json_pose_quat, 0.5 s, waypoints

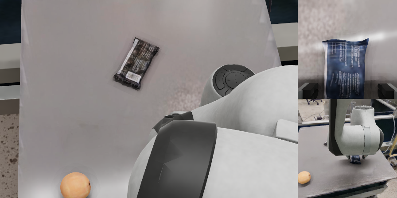R 467 -75 27, 1 -1 -100, 1 -100 1, 76. Camera 156 31 908, 41 4 -91, 9 -100 0
{"arm": {"position": [0.467, -0.075, 0.027], "rotation": [0.005, 1.000, 0.003, 0.007], "gripper": 0.076}}

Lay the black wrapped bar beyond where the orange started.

{"arm": {"position": [0.604, 0.083, 0.056], "rotation": [0.003, 0.985, -0.173, -0.002], "gripper": 0.078}}
